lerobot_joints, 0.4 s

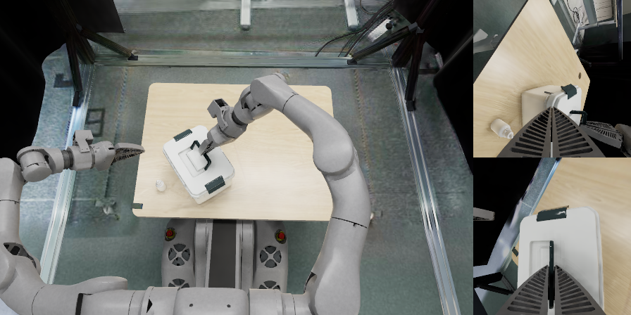R joints 31 -17 -118 -62 134 -62 8, 506 80 184, -11 51 -85, 50 -71 -49, 7. L joints 62 71 7 -76 -158 70 32, 503 295 193, 40 -69 -60, 34 -50 80, 0. Camera 28 -40 1308, 38 0 -93, 2 -100 1
{"right_j1.pos": 31.0, "right_j2.pos": -17.0, "right_j3.pos": -117.9, "right_j4.pos": -62.5, "right_j5.pos": 134.1, "right_j6.pos": -61.8, "right_j7.pos": 7.7, "right_grip.pos": 6, "left_j1.pos": 62.2, "left_j2.pos": 71.4, "left_j3.pos": 7.3, "left_j4.pos": -75.7, "left_j5.pos": -158.4, "left_j6.pos": 69.7, "left_j7.pos": 32.4, "left_grip.pos": 0}

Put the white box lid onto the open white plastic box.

{"right_j1.pos": 30.9, "right_j2.pos": -16.5, "right_j3.pos": -119.8, "right_j4.pos": -62.6, "right_j5.pos": 134.3, "right_j6.pos": -60.4, "right_j7.pos": 8.8, "right_grip.pos": 0, "left_j1.pos": 62.2, "left_j2.pos": 71.4, "left_j3.pos": 7.3, "left_j4.pos": -75.7, "left_j5.pos": -158.4, "left_j6.pos": 69.7, "left_j7.pos": 32.4, "left_grip.pos": 0}
